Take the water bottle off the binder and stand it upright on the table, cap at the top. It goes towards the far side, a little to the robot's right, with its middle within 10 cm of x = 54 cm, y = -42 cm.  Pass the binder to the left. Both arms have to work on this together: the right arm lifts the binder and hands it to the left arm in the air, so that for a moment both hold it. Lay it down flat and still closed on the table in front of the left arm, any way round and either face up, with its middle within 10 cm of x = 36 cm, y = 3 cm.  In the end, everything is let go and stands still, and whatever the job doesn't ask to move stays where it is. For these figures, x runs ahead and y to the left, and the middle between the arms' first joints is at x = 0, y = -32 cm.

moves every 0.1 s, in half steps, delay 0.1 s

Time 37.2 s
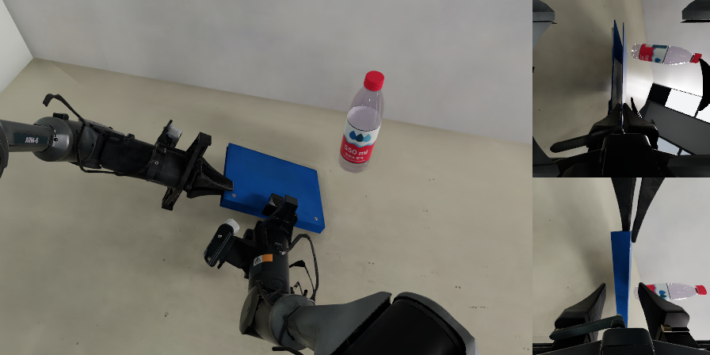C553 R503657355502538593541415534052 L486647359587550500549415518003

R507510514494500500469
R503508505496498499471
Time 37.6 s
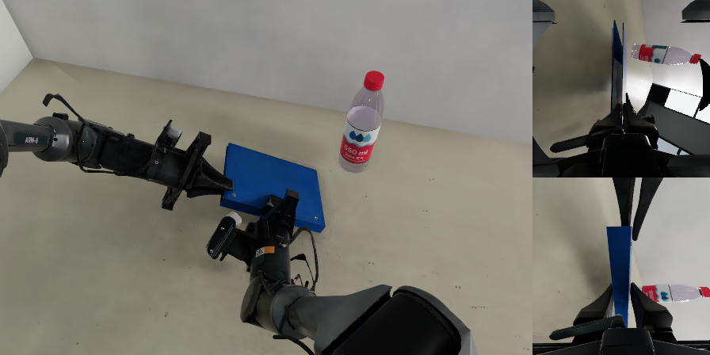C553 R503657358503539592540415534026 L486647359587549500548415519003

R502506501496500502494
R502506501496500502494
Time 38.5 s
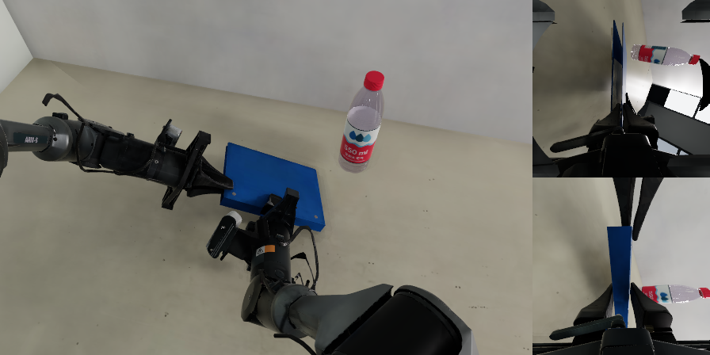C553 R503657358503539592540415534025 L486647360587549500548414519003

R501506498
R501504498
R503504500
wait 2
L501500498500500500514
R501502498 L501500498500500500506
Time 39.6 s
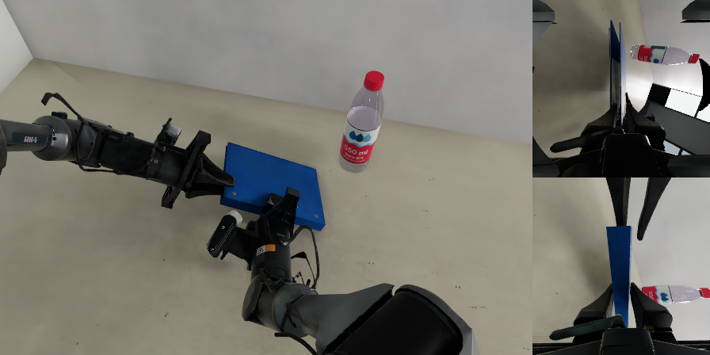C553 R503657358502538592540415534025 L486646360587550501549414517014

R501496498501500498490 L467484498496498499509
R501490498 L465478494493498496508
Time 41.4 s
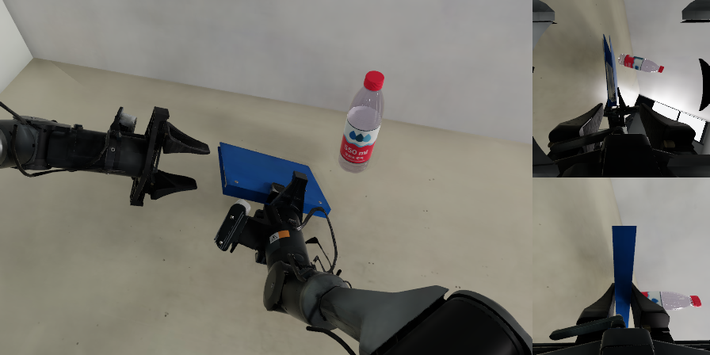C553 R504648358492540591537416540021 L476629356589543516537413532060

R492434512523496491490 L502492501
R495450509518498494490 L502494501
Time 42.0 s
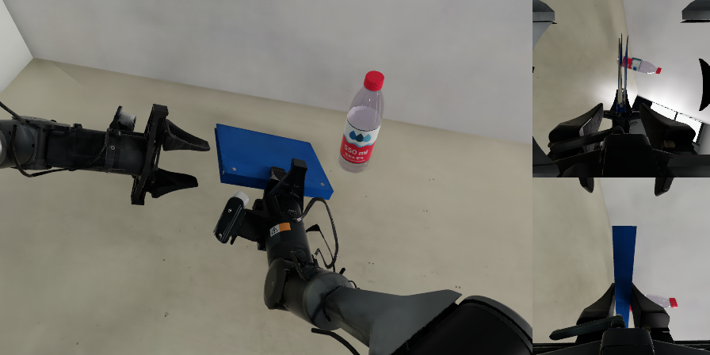C553 R504640360492530595533411531021 L477628357589542517535412533060

R496500502
hold
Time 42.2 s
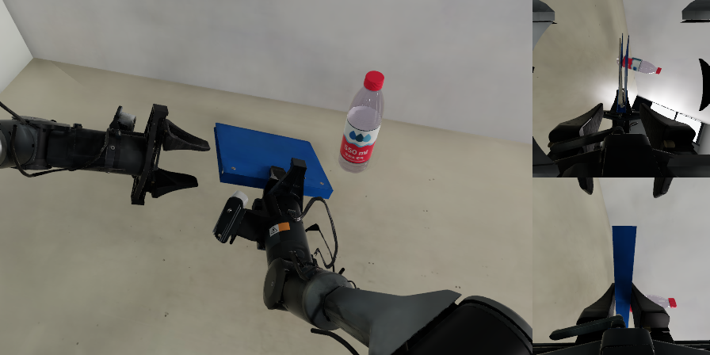C553 R504640361492529595533411531021 L477628357589542517535412533060

hold
R498504499
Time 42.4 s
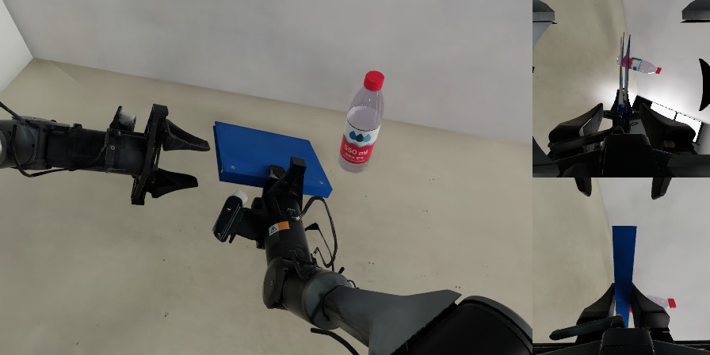C553 R504639361491529595533411530021 L477628357589542517534412533060

R498504499
R500504500
hold
R503504500
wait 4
L508504499
L517508501
L533516504502498501500
L546526508
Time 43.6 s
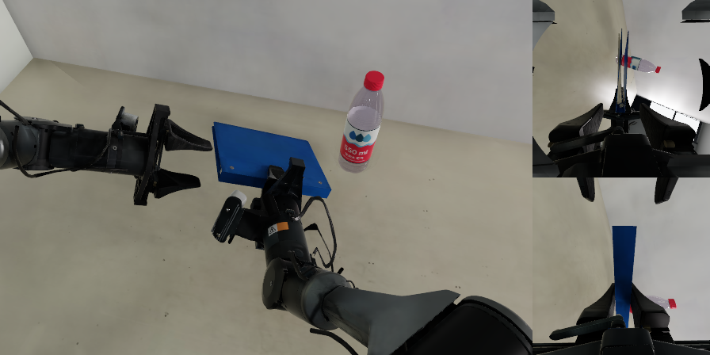C553 R503639361491529595533411530021 L478628356590541517534412534060

L551534512502496504486
L551536514502496504486
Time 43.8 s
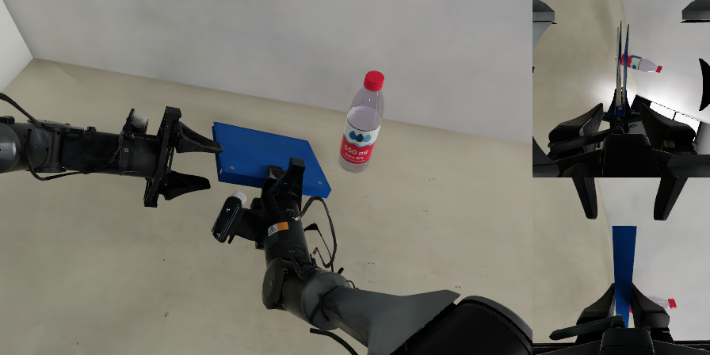C553 R503639361491529595533411530021 L482629356590541517534412534057

L537528515502498504487
L527518515503498503494
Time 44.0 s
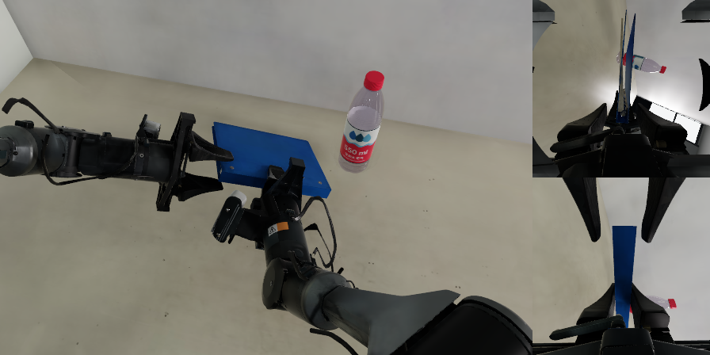C553 R503639361491529595533411530021 L486632356589541517534413535046

L515508516505498504460
L507504514505500504460
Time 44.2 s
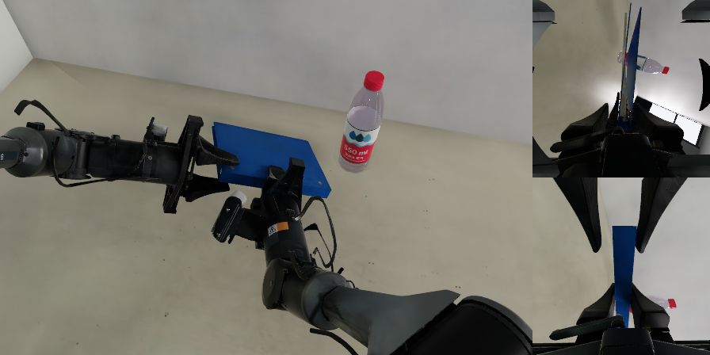C553 R503639361491529595533411530021 L488633357589542517534413535035

L502502513505500504472
L501506511503500503479
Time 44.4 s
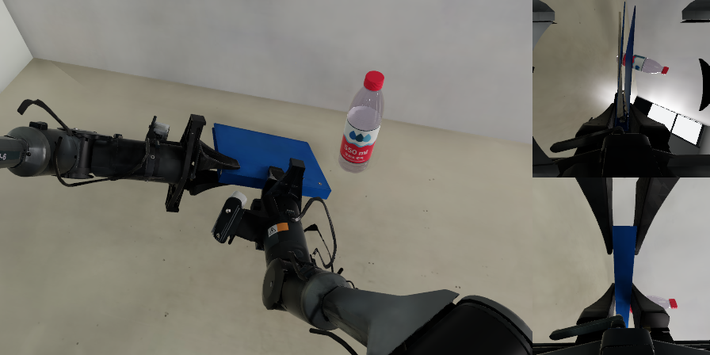C553 R503640361491529595533411531021 L489633357589542518534412534021

L501506511503500503479
L501506511503500503479
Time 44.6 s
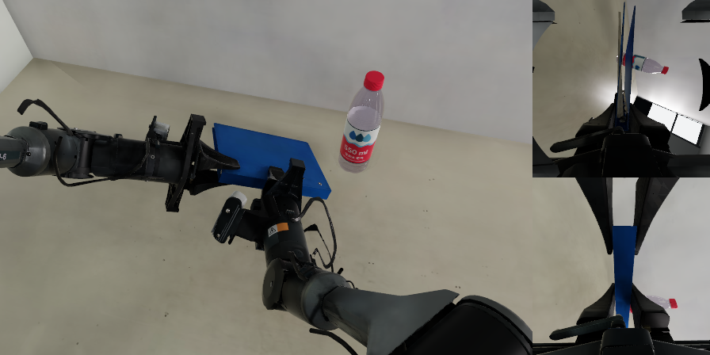C553 R504640361491529595533411531021 L489633357589541518534412534021

L499506507
L498506506
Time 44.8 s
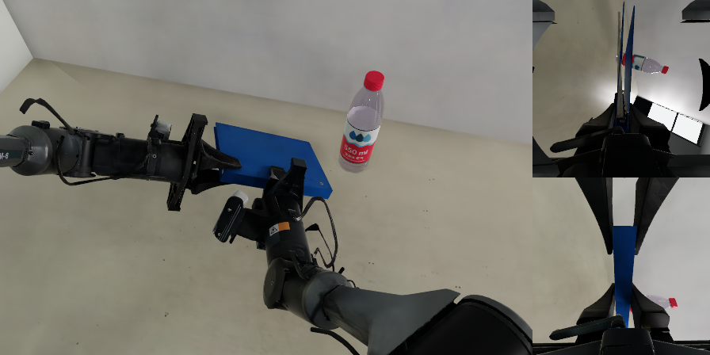C553 R504640361492529595533411531021 L490633357589541517534412534021

R496498499 L499506504
R496498499 L499504504
R496498499 L497504503
R496498499 L497504503
R496498499 L497504503
R496498499 L497504503
R496498499 L497504503
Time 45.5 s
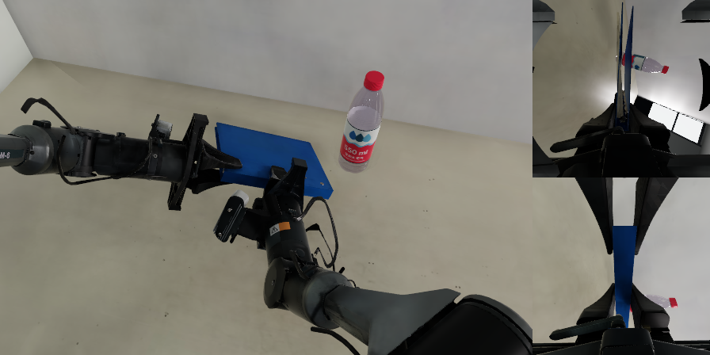C553 R504640361492530595533411531021 L490633358589541517534412533021

R496498499 L497502503
R496498499500500500514
R496498499
R497498500500500500519
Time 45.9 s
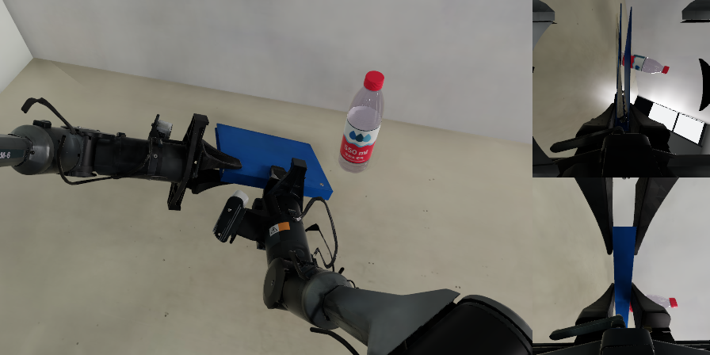C553 R504640361491529595533411531028 L489634358589543518535413533021

R506500502499502502509 L502490494
R511498493497502503519 L504486493
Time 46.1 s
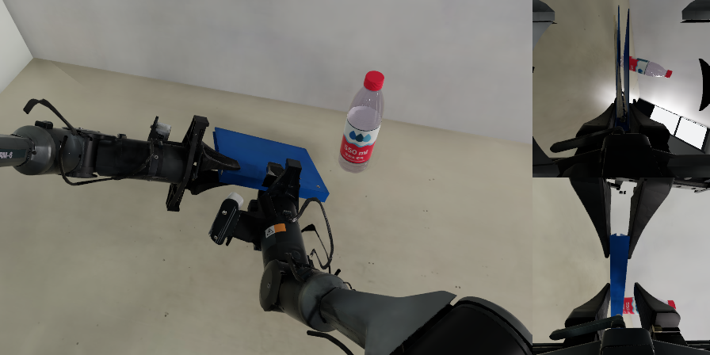C553 R502639360491529595532410530040 L489636359588544519536414535021

R511498481497502503515 L505486494
R513494454496502502517 L502486494
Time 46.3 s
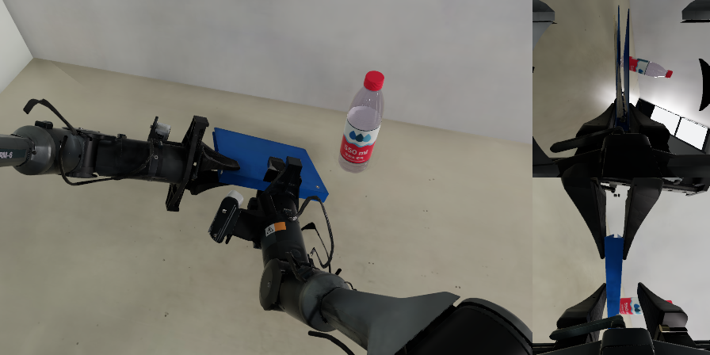C553 R502637360490528596532410529053 L489636359588544519536414535021

R514494428494502500511 L498488496
R516490419493502499508 L471498504504496498490
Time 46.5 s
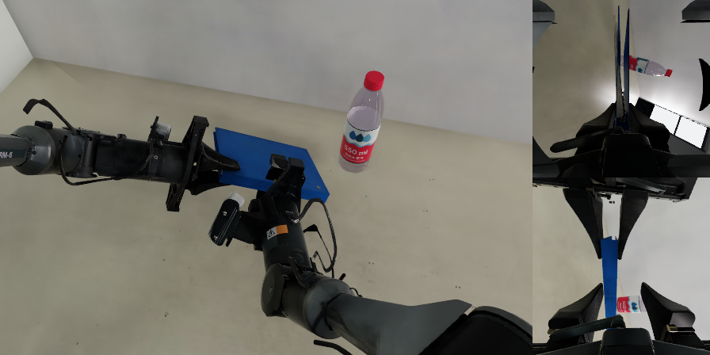C553 R503635357490526596533410528064 L489635358588544518536413534021

R519490419493502499500 L443506512506492502490
R516500438491502498500 L402514514509486502490
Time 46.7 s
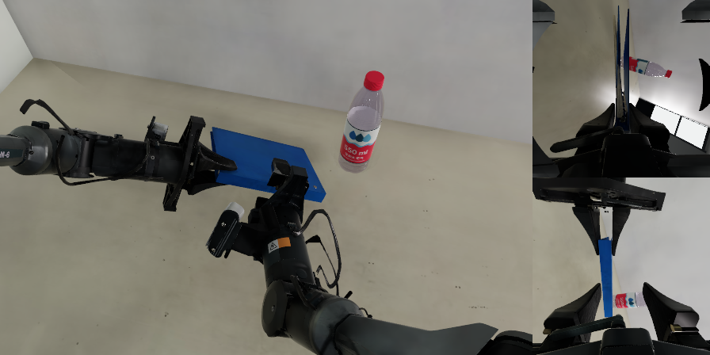C553 R503630350490525596534410527069 L486637359587545520537413534021

R516512453490502497500 L376514513510482503490
R513524472488502495500 L361512503513480503490
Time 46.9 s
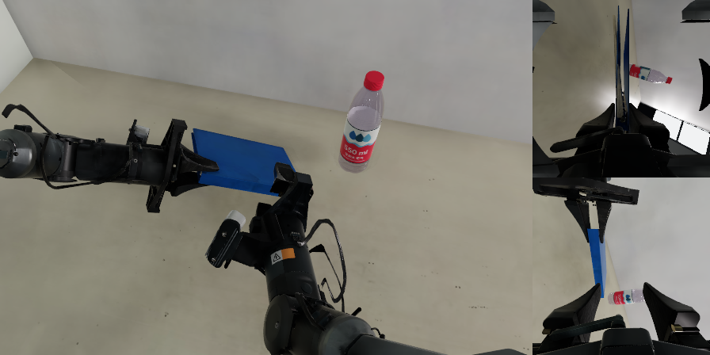C553 R503627346490524597534410526069 L477639361585547525537414535021

R511534483488502495500 L360510491516480503490
R510538488488502495500 L362508474517480501490
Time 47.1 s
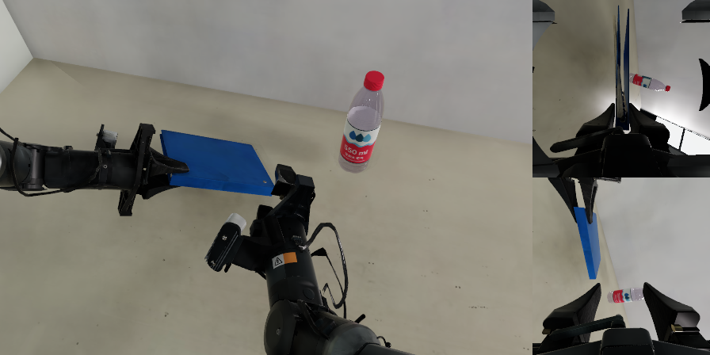C553 R504626344490524597534410526069 L464642362581548533537414535021

R509538489488500495500 L365508464517480501490
R509538489488500495500 L370506450519476503490
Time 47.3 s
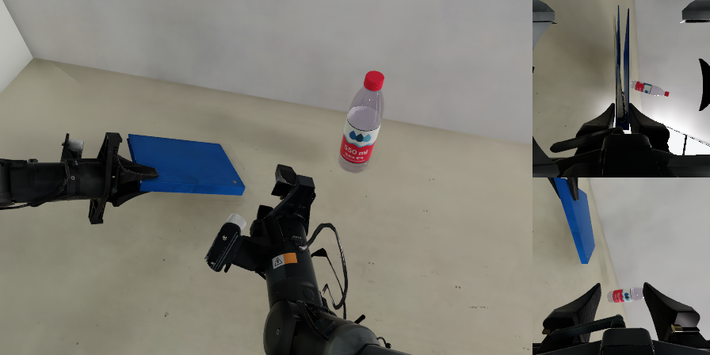C553 R504626344490524597534410526069 L451644361578548540536413535021

R508538491490500497500 L375504441519474503490
R506532492490500497500 L404504440517478501490
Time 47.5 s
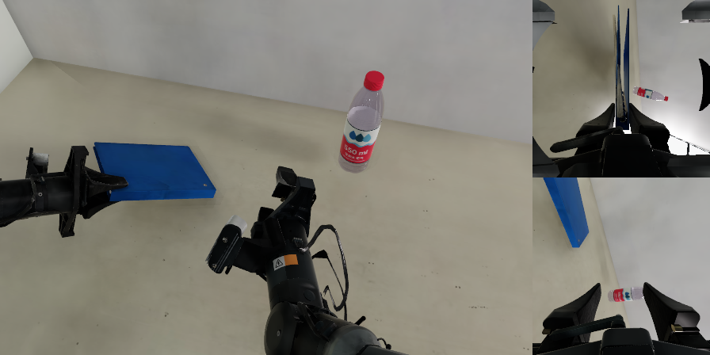C553 R504627344491525596534410527069 L439646357573549549535413535021

R504524495491500498500 L429506445516482500490
R501520498493500499500 L467512464514492499490
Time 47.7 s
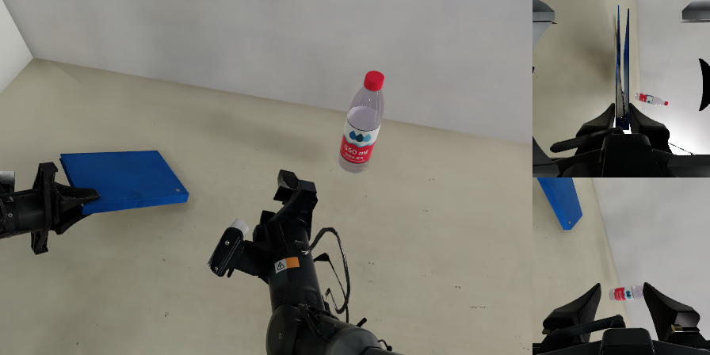C553 R505628343491526596533410528069 L429648352567548556534413535021

R498514499 L495516478510500498490
R500510500 L511512491507502495490
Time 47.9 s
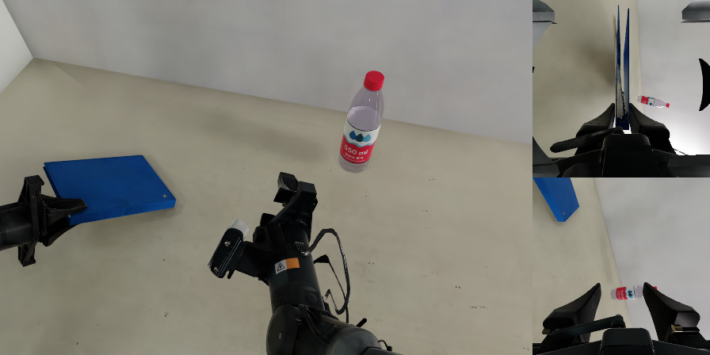C553 R505629343491528596533410529069 L425649349564548559535412533021

R500506500 L512510495502500491490
L512508495498500493514
